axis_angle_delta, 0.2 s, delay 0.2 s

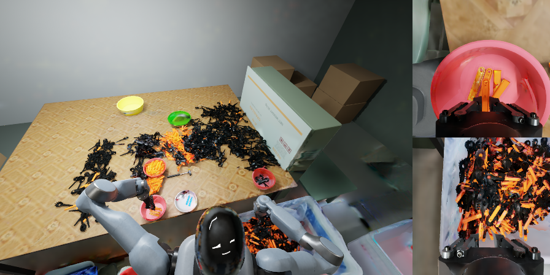R 368 -339 5, 3 -10 -99, -94 -34 1, 24. L 367 406 55, -6 -22 -97, 98 16 -10, 13. Camera -109 45 1310, 70 2 -71, 7 -100 3

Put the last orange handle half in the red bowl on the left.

right position: 0.0 0.0 0.0; gripper: 2.4
left position: 0.1 0.1 -1.3; rotation: 0.45 -0.89 0.06 0.1; gripper: 0.0
